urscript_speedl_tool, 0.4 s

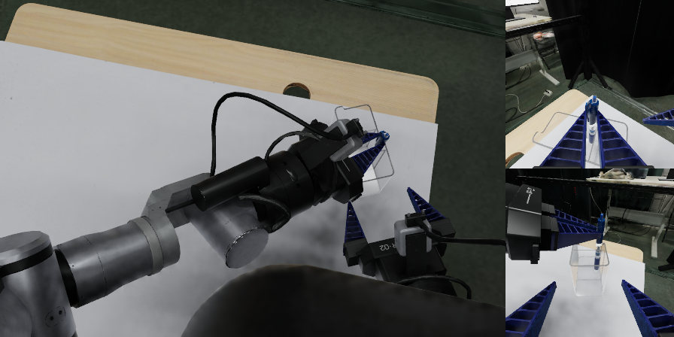R 192 872 239, -21 30 93, 97 -2 23, 91. L 184 836 320, 82 28 49, 50 5 -86, 15. Camera 969, 0 95 31, 100 0 0

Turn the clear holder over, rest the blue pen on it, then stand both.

speedl(in_tool([0.000, 0.000, 0.000, 0.00, 0.00, 0.00]), a=5) # right
rq_move(29) # right
speedl(in_tool([-0.015, 0.005, 0.004, 0.02, 0.00, 0.00]), a=5) # left
rq_move(255) # left
